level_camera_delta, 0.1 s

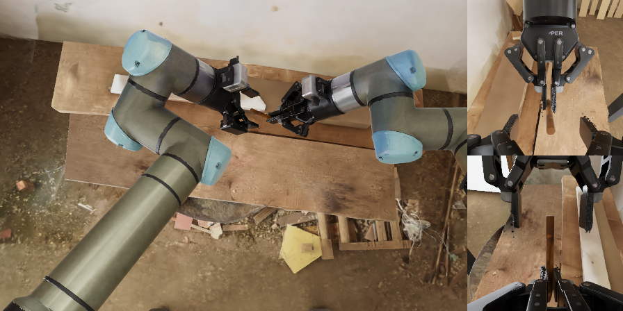R 95 774 303, -71 71 0, 0 0 100, 9. L 44 734 304, 63 77 -1, -1 0 -100, 73. Camera 973, 0 97 26, 100 0 0

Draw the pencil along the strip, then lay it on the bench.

R500500500500500500492 L500500500500500500496
